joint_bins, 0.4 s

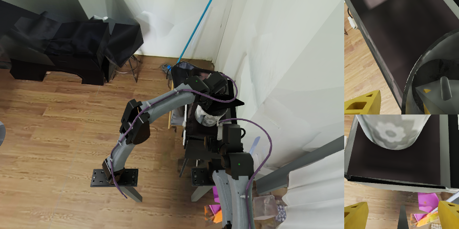R joints 1 16 38 -73 1 1, 123 -230 162, 64 0 -77, 0 -100 0, 67. L joints -58 123 120 -61 -21 -14, 321 -173 190, 52 -16 -84, -57 -80 -21, 37. Camera -193 -21 908, 51 -2 -86, -1 -100 1

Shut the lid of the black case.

128 128 128 128 128 128 184 130 97 127 97 129 131 104
